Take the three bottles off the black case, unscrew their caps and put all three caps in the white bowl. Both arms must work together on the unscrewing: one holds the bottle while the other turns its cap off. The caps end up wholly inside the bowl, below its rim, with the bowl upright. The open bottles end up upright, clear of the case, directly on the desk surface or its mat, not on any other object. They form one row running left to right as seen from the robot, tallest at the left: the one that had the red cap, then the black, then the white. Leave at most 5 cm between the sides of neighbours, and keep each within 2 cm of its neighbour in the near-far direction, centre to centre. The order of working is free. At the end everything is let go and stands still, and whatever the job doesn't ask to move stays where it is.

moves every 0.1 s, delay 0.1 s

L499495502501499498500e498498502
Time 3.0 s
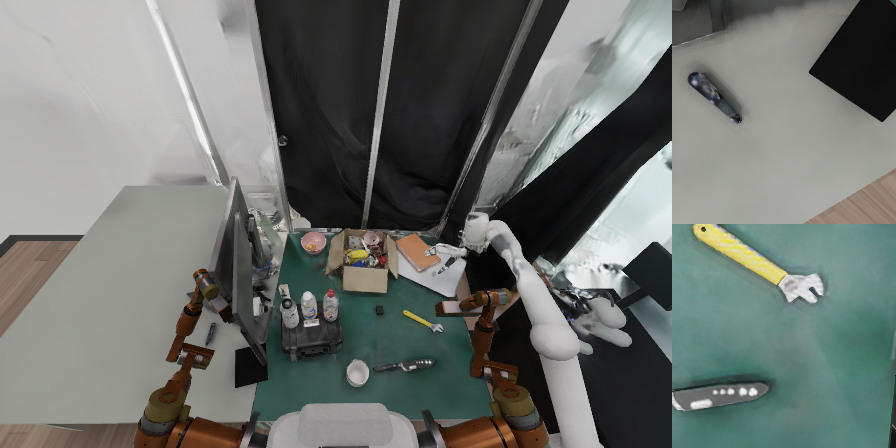C548 R621776368499597524600500502084e639780316 L388772364497600498574501432084e361765324

R498500499 L498480507505495494500e494492506
R498500499 L494460512510490488500e487483511
L490441514514488483500e481475514
L488425511517487479500e478468516
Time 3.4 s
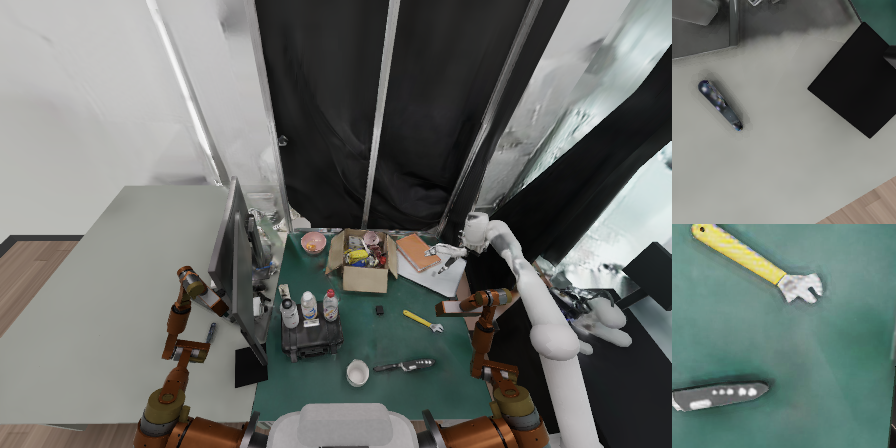C548 R621776368499597524600500502084e639780316 L385757368512599512582497443084e356759327

L485412505519486476500e475463516
L483406495521487474500e474461514
L482406483522490474500e475462511
L483413473521493476500e477463508
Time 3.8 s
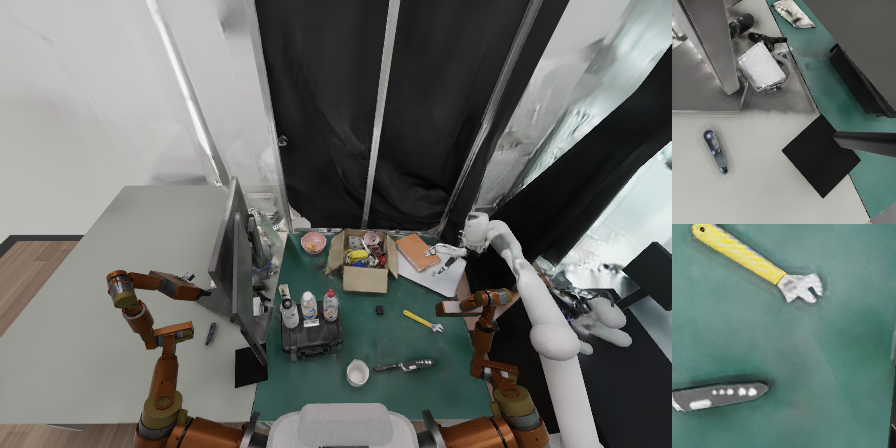C548 R621776368499597524600500502084e639780316 L378719366541580545588479457084e345745332

L485425468520494479500e479466505
L488440467517496483500e483472503
L492458472513499488500e488479502
L496476482508500493500e493488501
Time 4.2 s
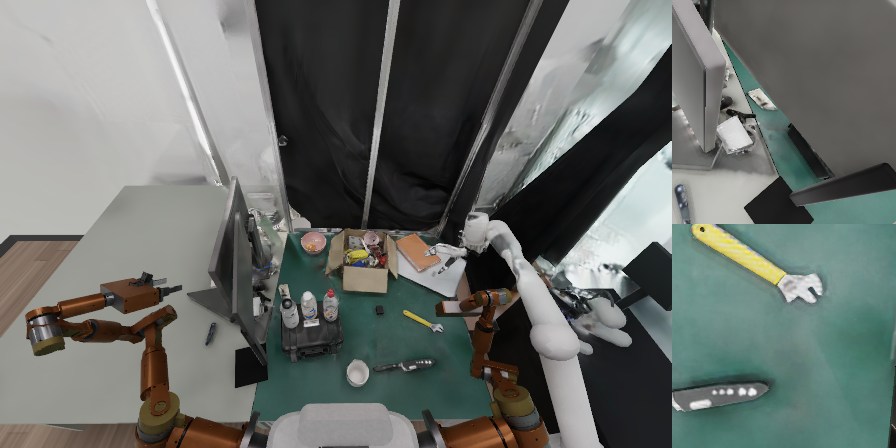C548 R621776368499597524600500502084e639780316 L372693353554553565584468456084e338734334

L500492494503500497500e498496500
L502498499
hold
hold
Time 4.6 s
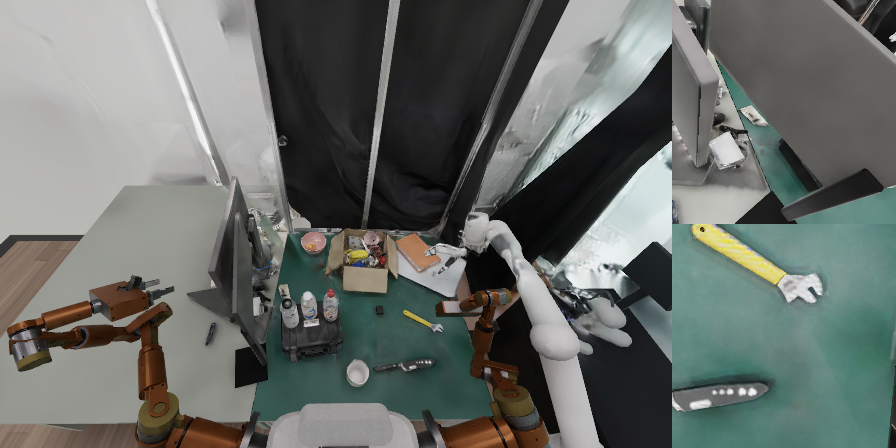C548 R621776368499597524600500502084e639780316 L372690351556550566583467455084e337731334

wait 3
L502500500e500500500
L506499501500503502500e501498502
L512498503501506504500e503496505
L519497504501508505500e506495507
L525496505501511506500e507493509
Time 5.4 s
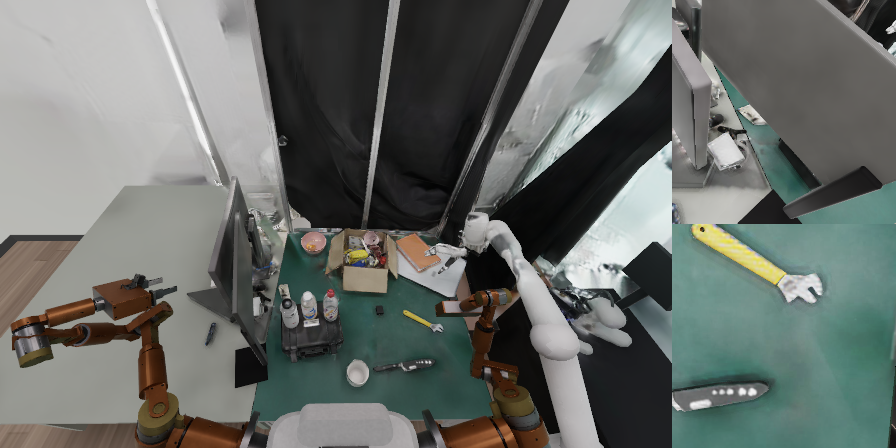C548 R621776368499597524600500502084e639780316 L376689352558552563581472449084e338729335

L531495505502514508500e509491511
L535495504502515509500e511489513
L541495504503518510500e514487515
L546495503503520510500e516485516
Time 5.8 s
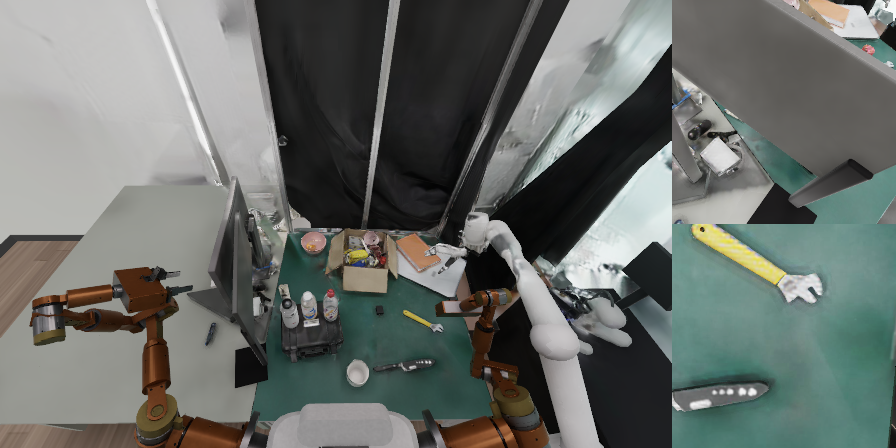C548 R621776368499597524600500502084e639780316 L391687355564558550570484430084e342725341

L549496501502521511500e516483516
L553497498503523512500e518480517
L555498495503524512500e521478518
L557500493502525512500e523476518
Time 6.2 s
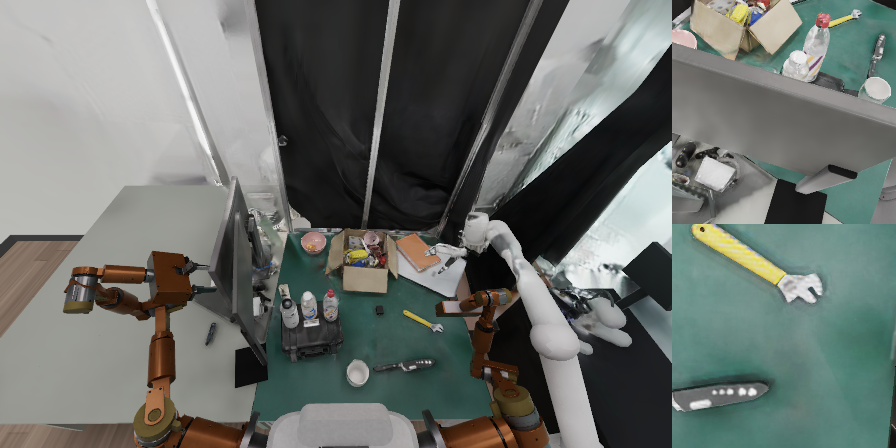C548 R621776368499597524600500502084e639780316 L414686354566569530544497410084e350717348

L559501491502526512500e524473517
L558504489501525512500e525471516
L558506486501525512500e527468515
L557509484501524512500e528467514
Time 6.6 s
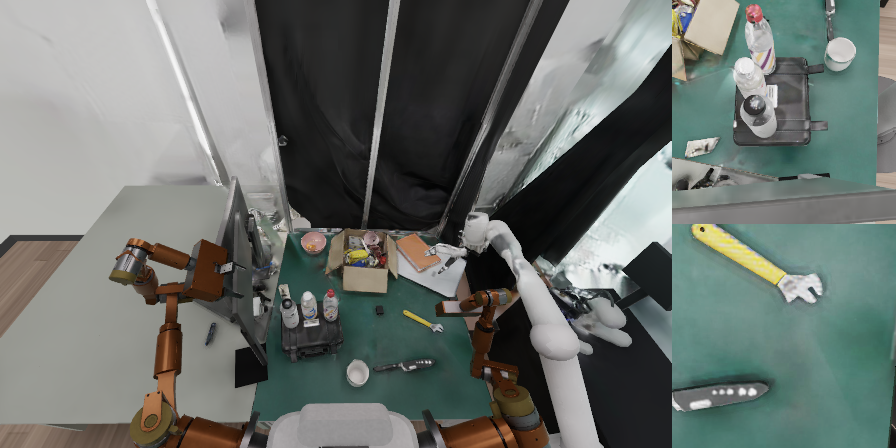C548 R621776368499597524600500502084e639780316 L439688350560580507506503400084e360705355

L556511483500524512500e530465513
L553514483499523512500e531463510
L551517484499521511500e531463508
L549519485499519511500e533462506
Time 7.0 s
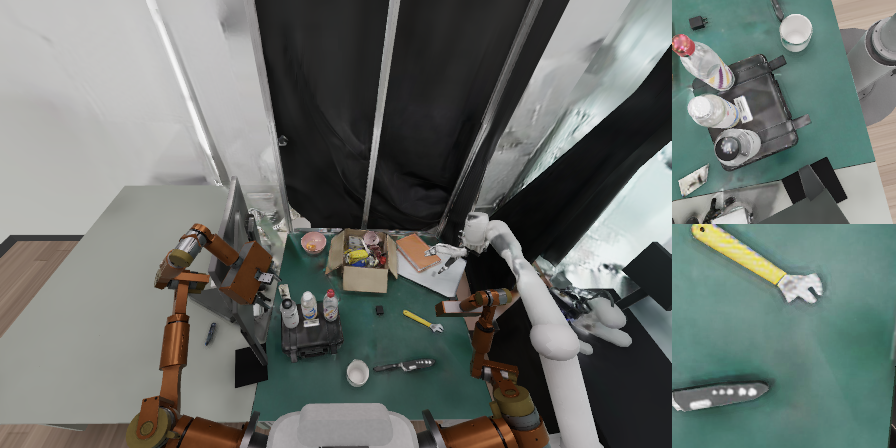C548 R621776368499597524600500502084e639780316 L462694344544589487471500404084e373690359

L546522487498517511500e534462503
L542524490498515510500e534462501
L538526494499513509500e533462498
L535527498500511509500e533463495
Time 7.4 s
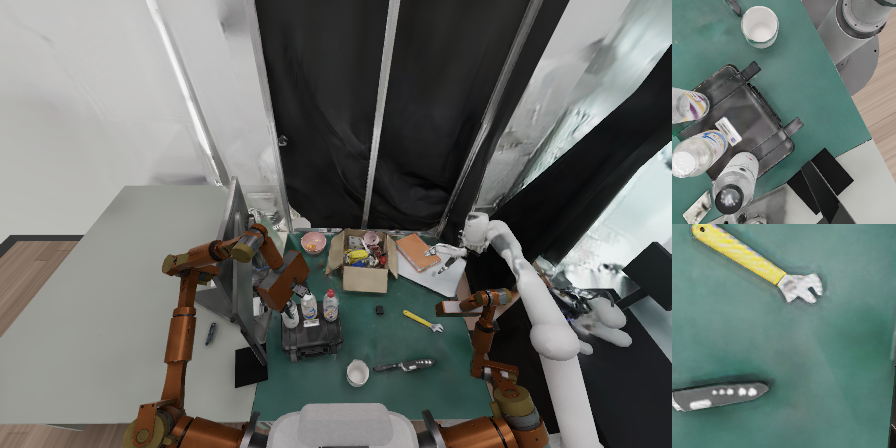C548 R621776368499597524600500502084e639780316 L480704340526593476450492414084e387674360

L532528502501509509500e534463493
L527527507501507507500e532466491
L524528512502505506500e530467489
L520527517503504506500e530469488
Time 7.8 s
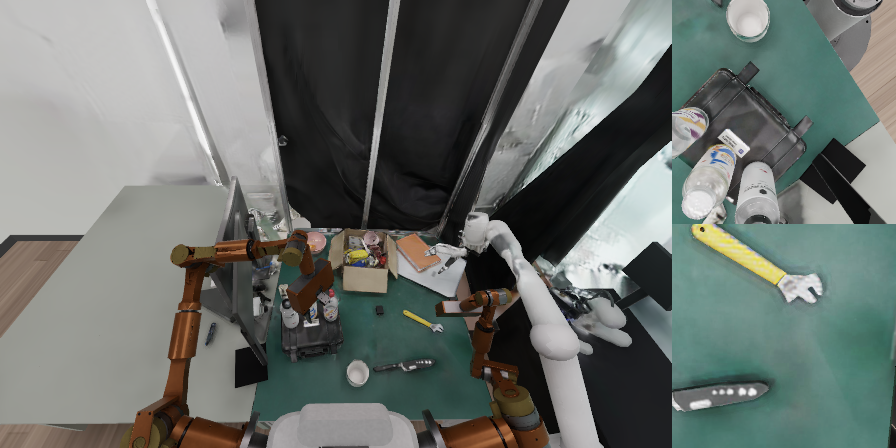C548 R621776368499597524600500502084e639780316 L492717343513596475441487420084e400660357

L517525521504503505500e530471487
L513522526505502504500e527473486
L510519529506501504500e526475485
L507516531506500504500e524477485
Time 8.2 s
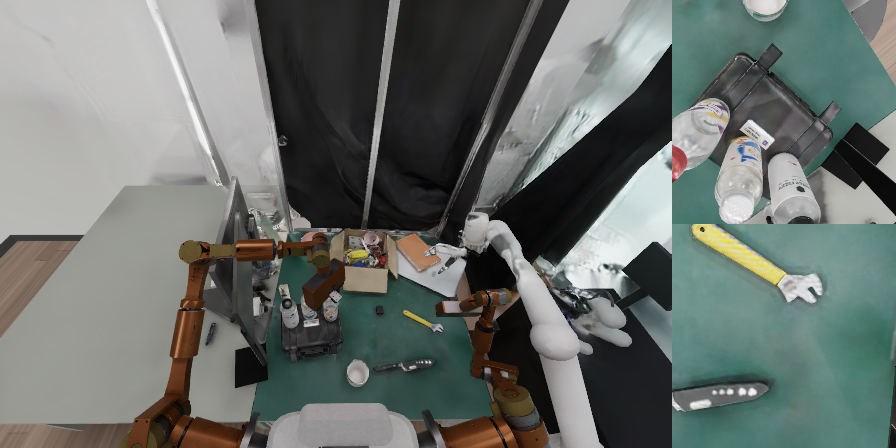C548 R621776368499597524600500502084e639780316 L498726353506598481439488422084e411649352

L504513533507500503500e522480485
L502509533507500502500e519482486
L500506532507500502500e517484487
L498504530507500502500e515486488
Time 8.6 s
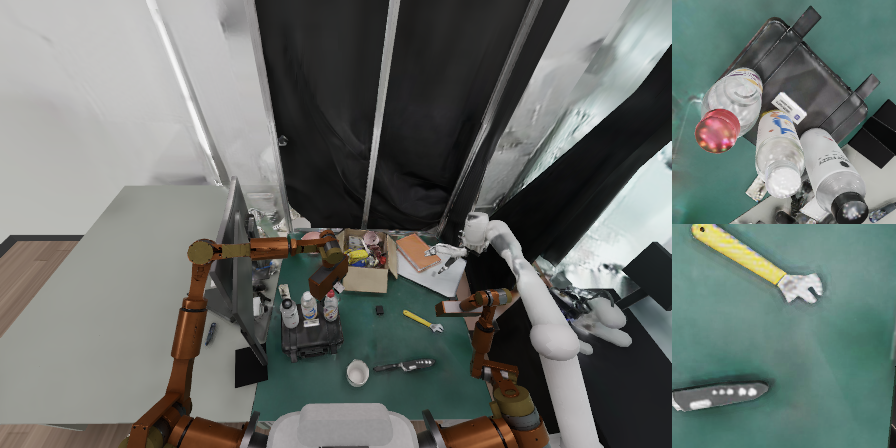C548 R621776368499597524600500502084e639780316 L499730366502599489439493421084e419642347

L498501527506500501500e512488489
L498499524506500501500e510490491
L498499519505500501500e508492492
L498499513503500501500e505495495
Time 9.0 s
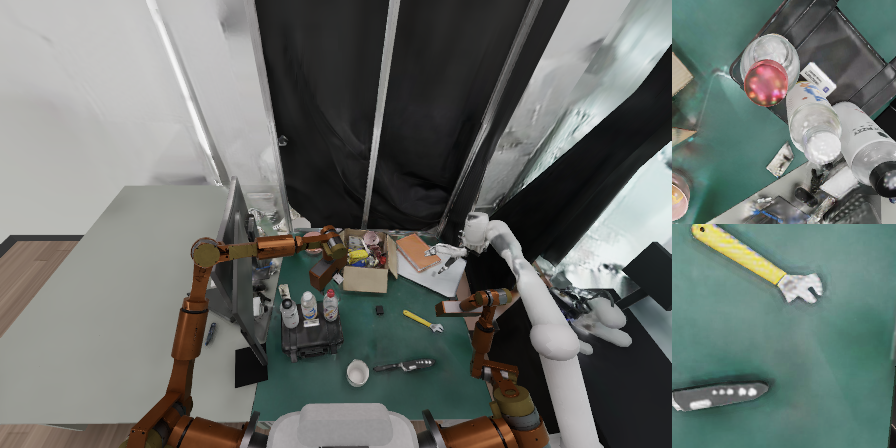C548 R621776368499597524600500502084e639780316 L498731377500600498439499421084e425637343

L498499508e503497497
L499500503e501498499
hold
hold
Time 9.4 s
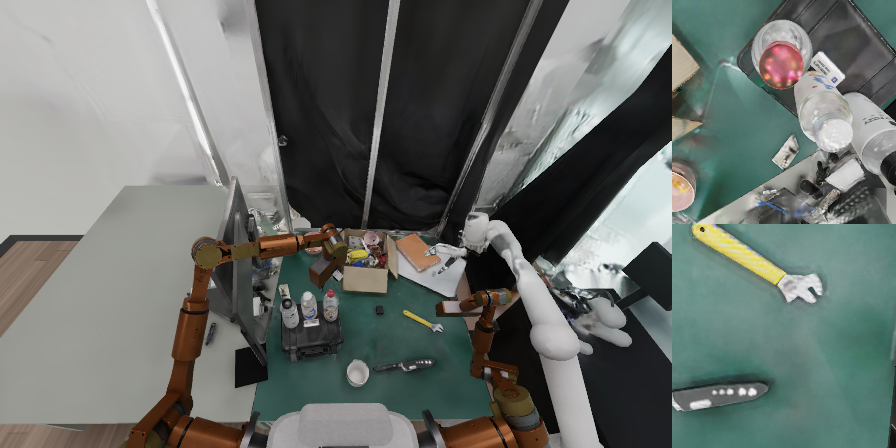C548 R621776368499597524600500502084e639780316 L497731379500600500439499421084e426636342

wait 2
R497501501500498500500e499501499
R488506506501491501500e497503497
R475511513502483503500e493506494
R461516517504475506500e490508492
R447520518505469508500e487510488
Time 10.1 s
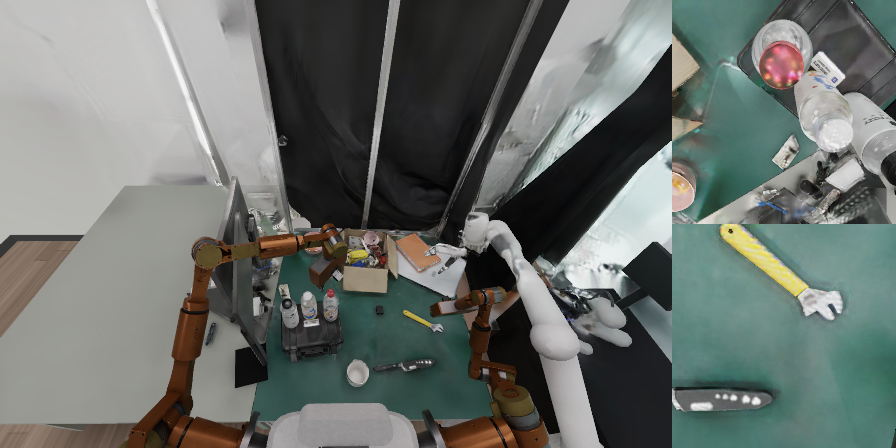C548 R610780373489596526596504526084e636782314 L497731379500600500439499421084e426636342

R433522517507466511500e484512487
R421521514509464514500e482513485
R415518507510464517500e481512484
R408513502512466520500e479513482
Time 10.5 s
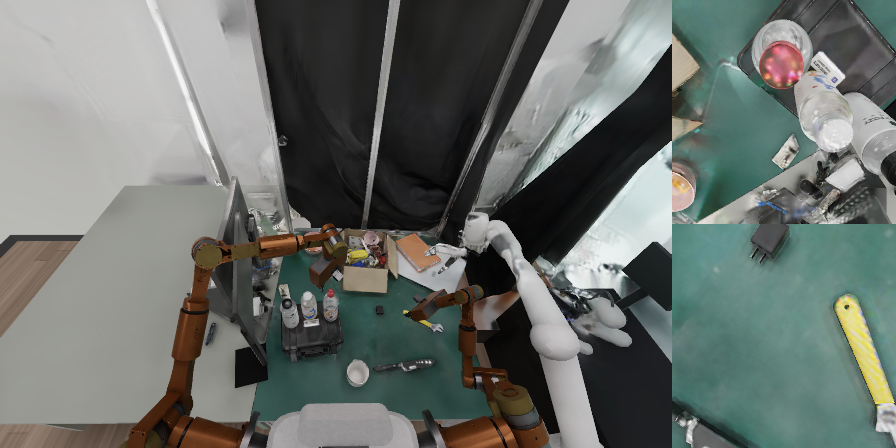C548 R583787379461589525572513568084e630786309 L497731379500600500439499421084e426636342

R410507498514471522500e480512480
R410501494514474525500e479512479
R417496493514480526500e479510479
R426492494513486525500e480509480
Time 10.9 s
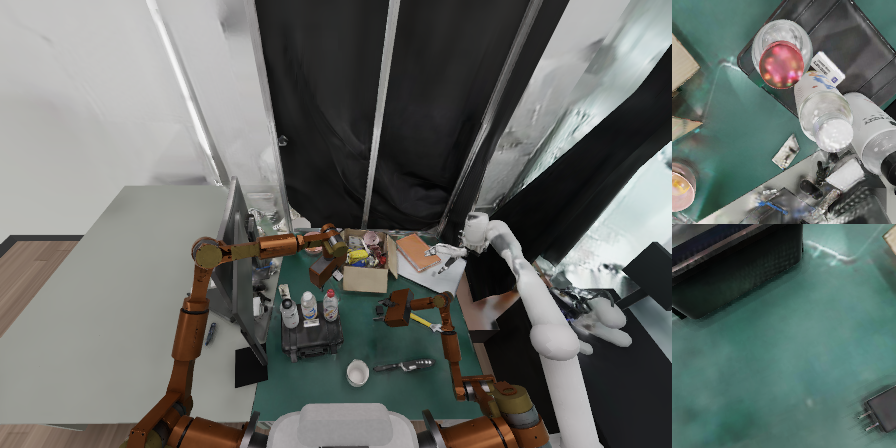C548 R540789378421560516528511595084e621792300 L497731379500600500439499421084e426636342

R437491495511491523500e481508481
R448490498510496521500e483506483
R460492500508499517500e486505484
R472495501505500512500e488504489
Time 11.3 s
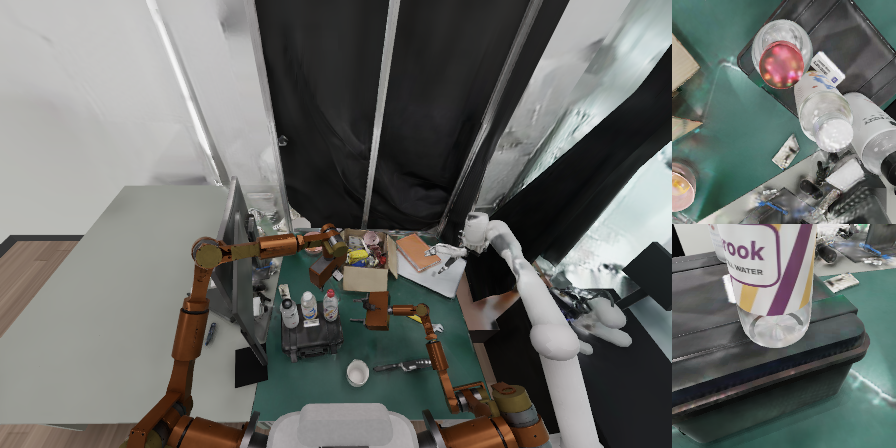C548 R517785376406530516517502598084e614794293 L497731379500600500439499421084e426636342

R481498502503501509500e492502491
R489499501502501505500e496502494
R496500500e498501497
hold
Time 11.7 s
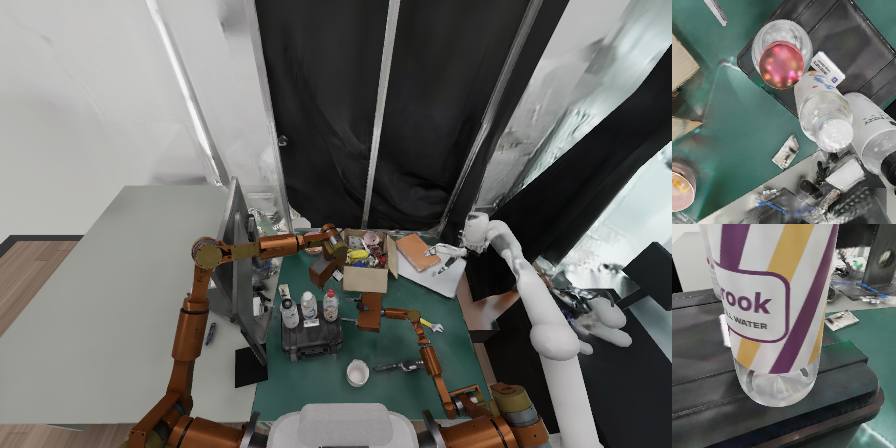C548 R512784377404522518518500598084e611795290 L497731379500600500439499421084e426636342

hold
hold
hold
R497500500 L501506500500500500476
R495501500 L501512500500500500476
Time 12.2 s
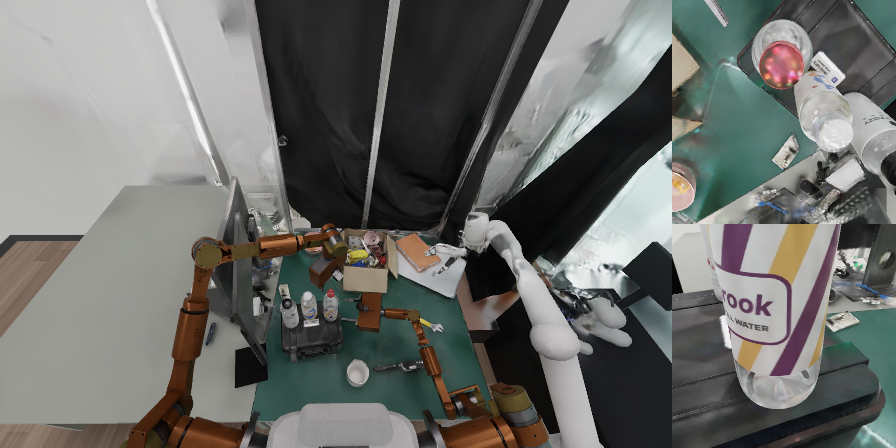C548 R512784377404521517518501598084e611795290 L498731379500600500439500421068e426636342

R494501500 L500513500500500500492
R494501499 L500515499
R494500499 L500514499
R496500500 L500509500
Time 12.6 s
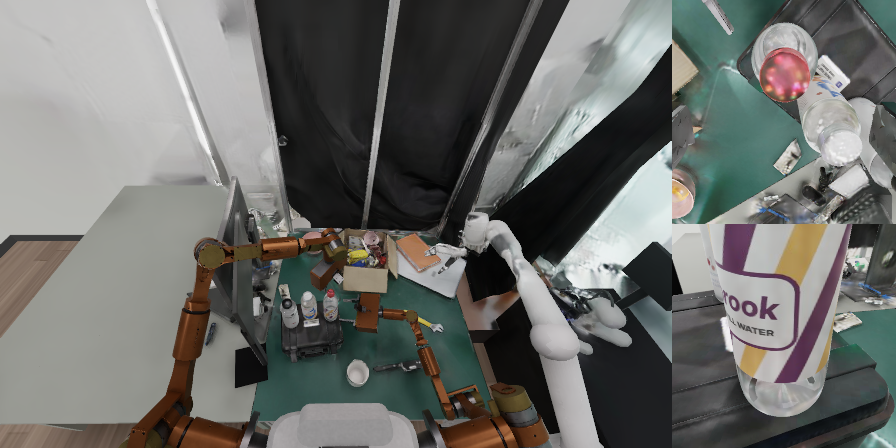C548 R509785376404521517518501598084e610795290 L498737379500600500439500421061e427638343

R493500501 L500507500
R491500502 L501507500
R490500502e502499505 L500507500
R491500502e504499506 L500506500
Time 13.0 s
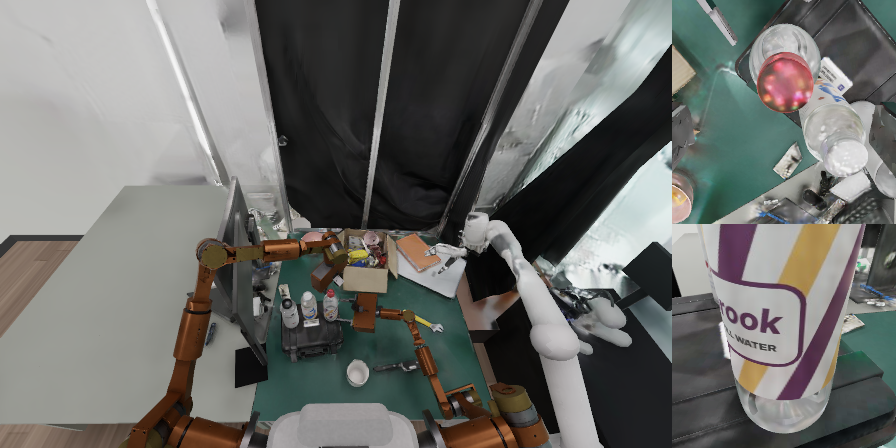C548 R505785377404521517518501598084e608795290 L498740379500600500439500421061e428639344

R493499502 L500506500
R493499502 L500505500
R494500502 L500504500
R494500501 L500504500
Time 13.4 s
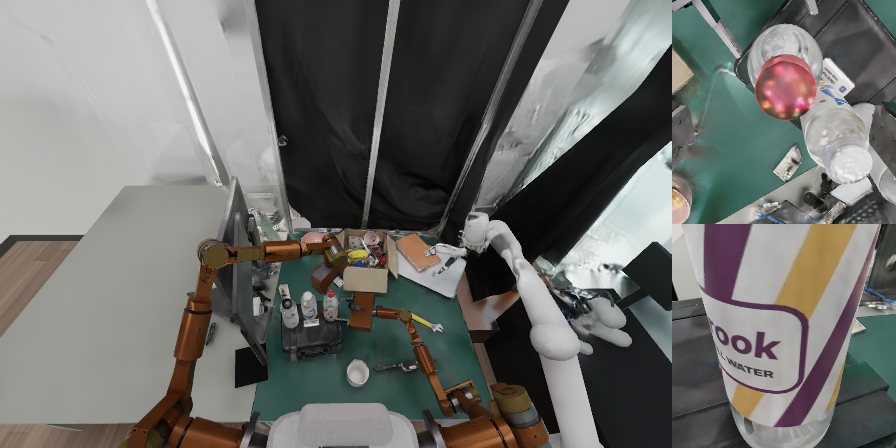C548 R503785378404521517518501598084e608795292 L498742379500600500439500421061e428640344

R495500501 L500504500
R495500501 L500503500
R496500501e505499504 L500503499
R496499501e506499504 L500503499
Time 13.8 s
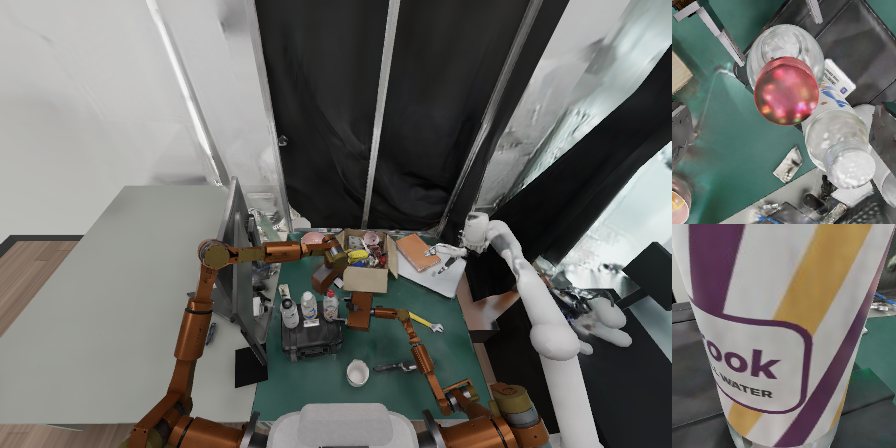C548 R501785378404521517518501598084e607794293 L498743379500600500439500421061e428641344

R497499501 L500503500
R497499501 L500502500
R498500501 L500502500
R498500501
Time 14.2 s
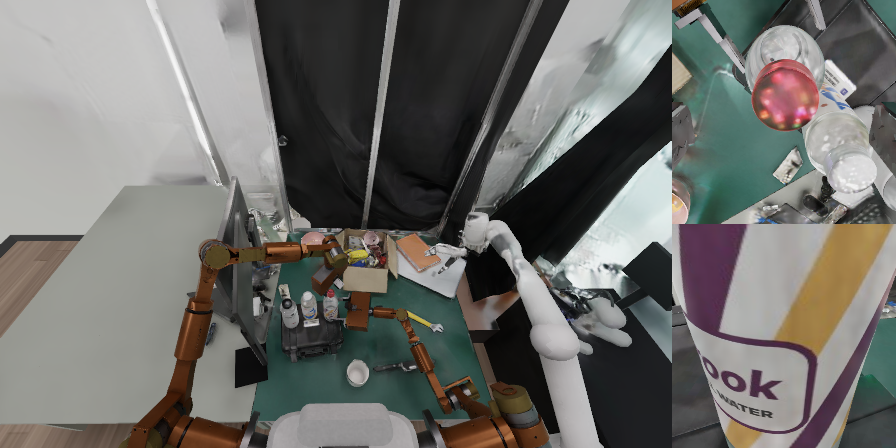C548 R500785378404521518518500598084e608794294 L498744379500600500439500421061e428641344

R497500501 L500502500
R497500501e505499503
R498500500e506499503 L500502500
R498500500 L500502500
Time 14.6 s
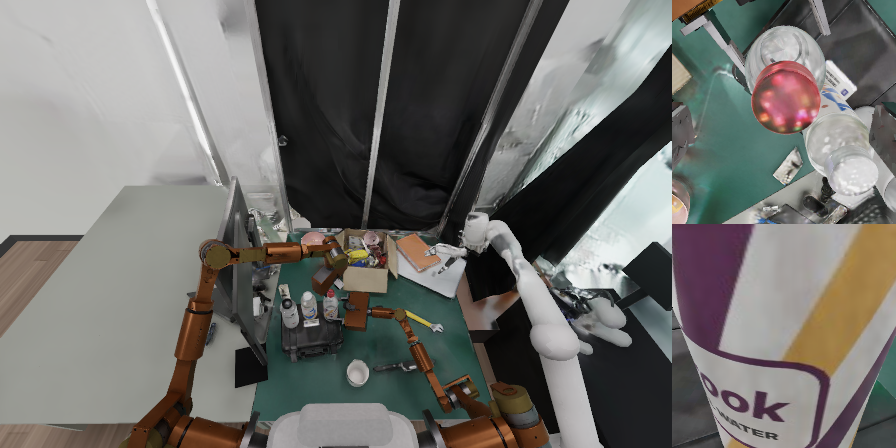C548 R498785378404521517518500598084e608794295 L498745379500600500439500421061e428641345

R498499501 L500502500
R498499501
R497500501 L499502500
R498500501 L499502500
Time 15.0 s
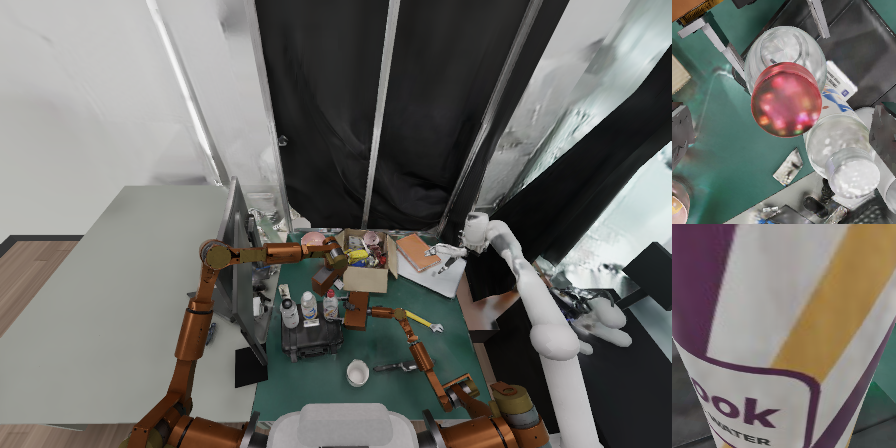C548 R498785379404521518518501598084e608794296 L498745379500600500438500421061e429641345

R498500500
R499500500500500500464
R500500500500500500464e505500502
R500500500500501500483e505500502
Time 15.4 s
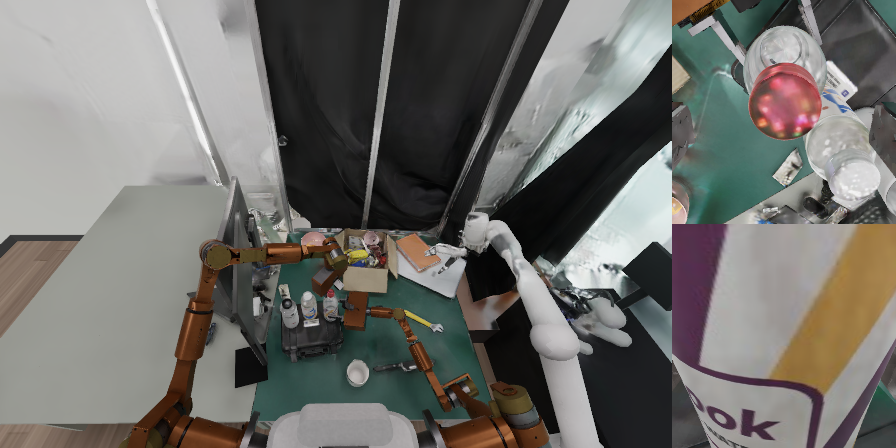C548 R497785378404521517518500598059e608794296 L498746379500600500438500421061e429642345

R500499501500501500490
R500500500500500500490
R500500500500500500490
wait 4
L500506500
L499512499
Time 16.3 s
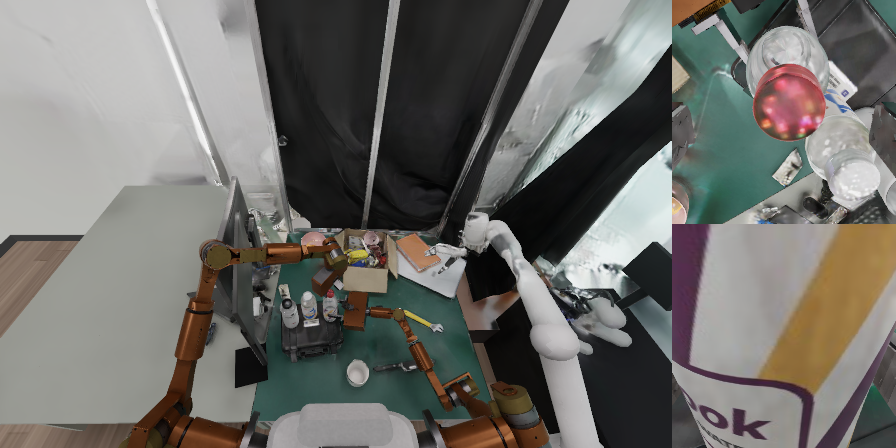C548 R497785379404521518519501598059e609794296 L498747379500600500439500421061e429642345

L498514499
L498514499
L498510500
L499504500500500500460
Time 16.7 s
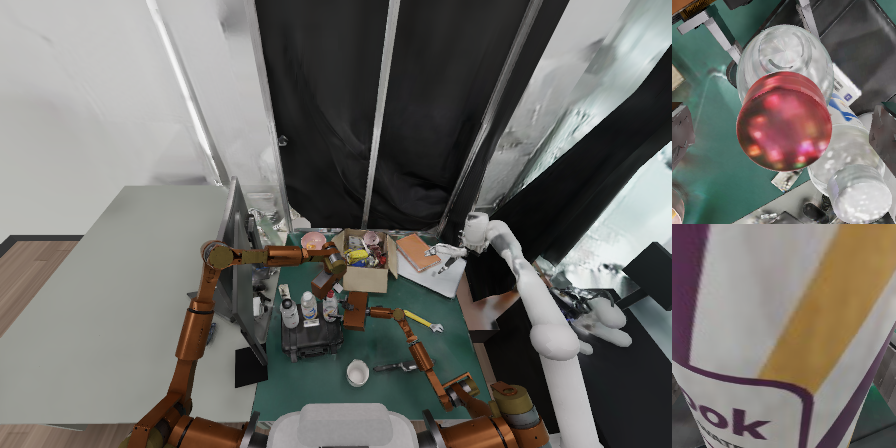C548 R497785379404521518519501598059e609794296 L497752379500600500439500421061e429644346

L500501500500500500460
L500500500500500500478
L500500500500500500489
L500500500500500500490
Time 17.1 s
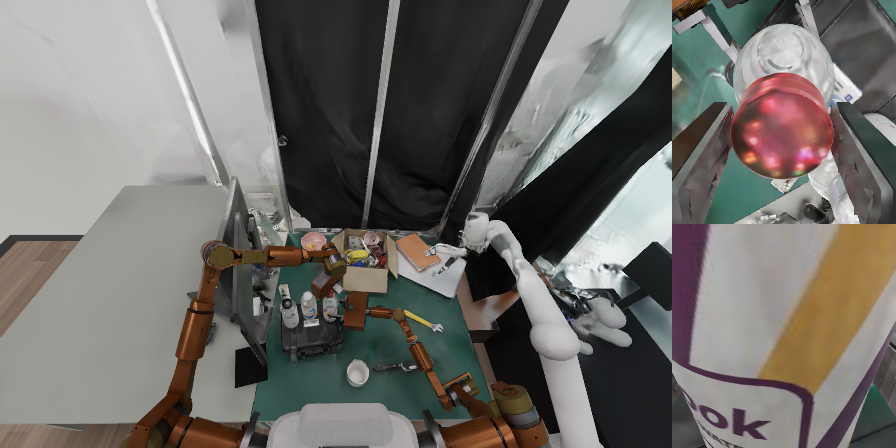C548 R497785379404521518519501598059e609794296 L497752379500600500439500421031e430643346

L500500500500500500490
L500500500500476500490
L500500500500453500490
L500499501501448500490
L501499500501448500490
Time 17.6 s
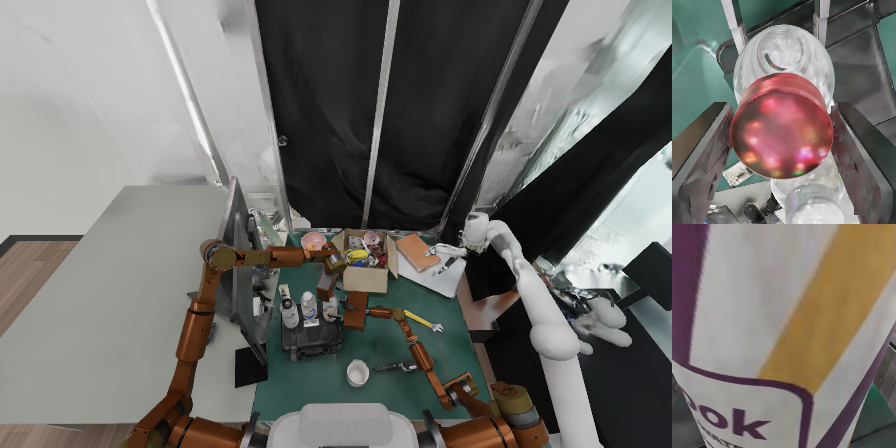C548 R497785379404521518519501598059e609794296 L498752379500600500491500400031e433640342

L501499500500448500490
Re505499503 L500499500500448500490e506496494
Re505499503 L500498500500463500490e497501502
L500497500500478500490
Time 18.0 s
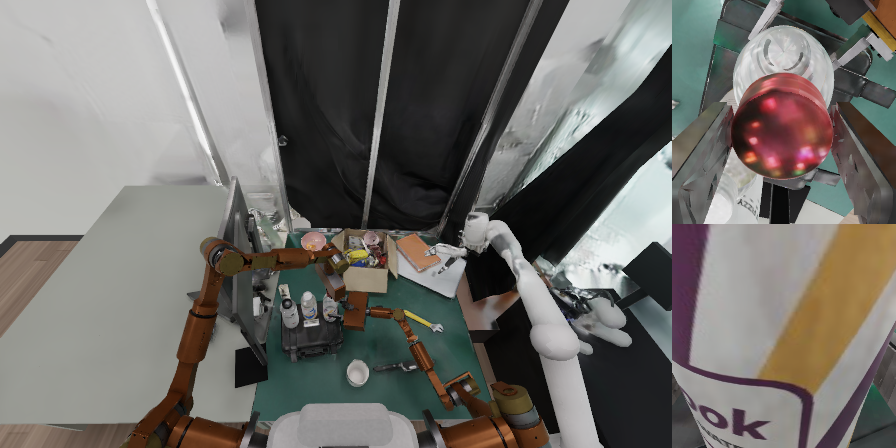C548 R497785379404521518519501598059e610794297 L498752379500600500558500419031e438636338

L500497500500481500490
L500497500500481500490e495501503
L500498500500466500490e497500502
L500500500500451500490
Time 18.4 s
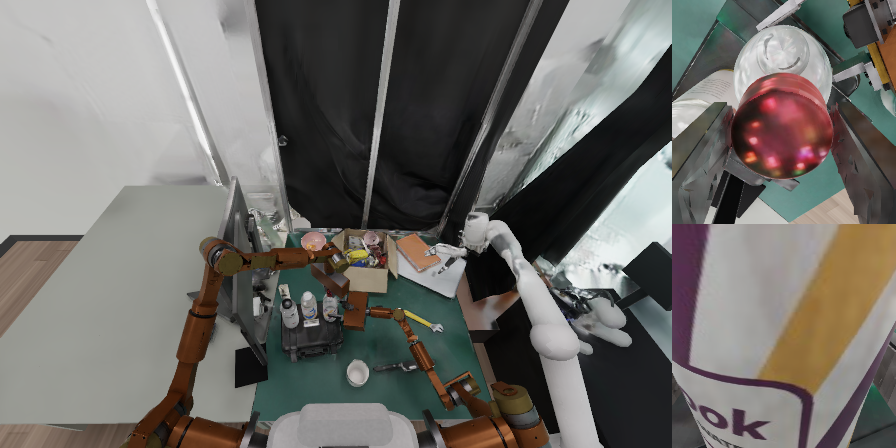C548 R497785379404521518519501598059e610794297 L498751378501600499585499448031e439636337

L500500500500448500490
L500500501500448500490e511495490
L500494501500471500490e497498500
L500488500500494500490
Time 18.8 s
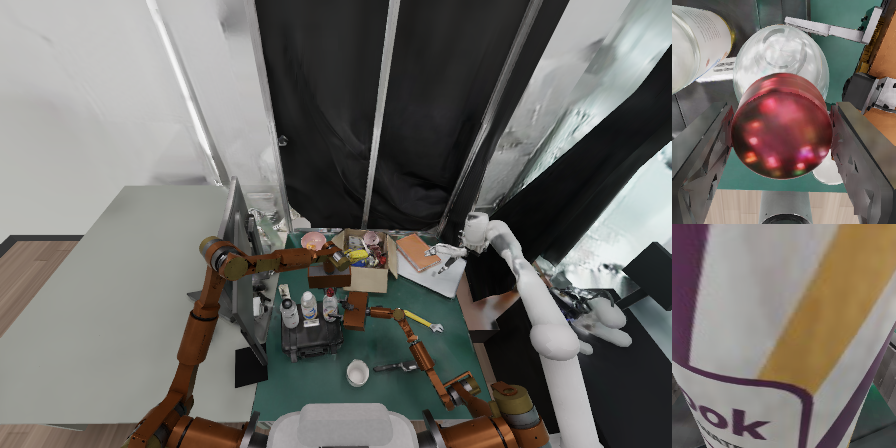C548 R497785379404521518519501598059e610794297 L498750378500600500599500511031e441634334

L500492500
R500496500 L500491500e486503509
R500493500 L500488500e482503512
R500491500 L499487500
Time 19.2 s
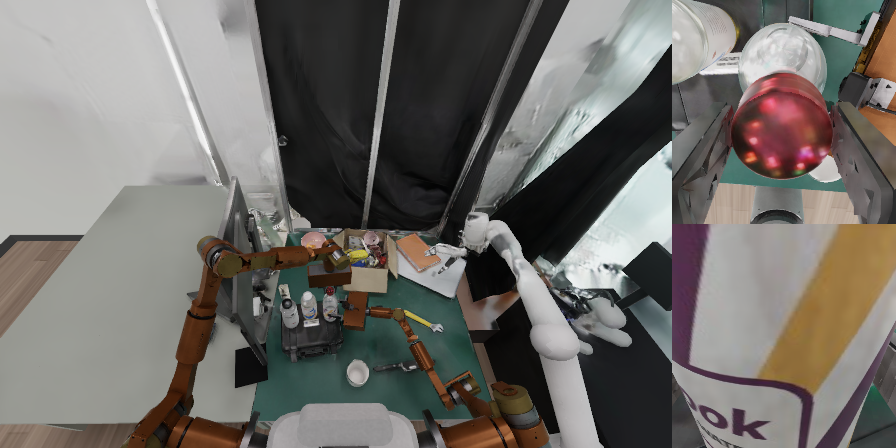C548 R497784379404521518519501598059e610793298 L497746378500600500599500512031e437633336

R500491500 L500486500
R500491501 L500486500e487503508
R500492500 L500486500e484505510
R500492500 L501487500
